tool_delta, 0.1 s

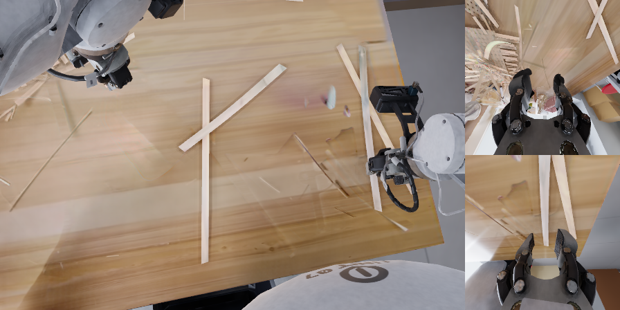R 412 819 130, -1 100 3, 100 1 7, 42. L -55 700 239, 0 100 0, 67 0 -74, 40. Camera 857, 18 97 17, 98 -18 0

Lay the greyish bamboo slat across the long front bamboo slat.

R496503504499497501499 L501501500500500500501
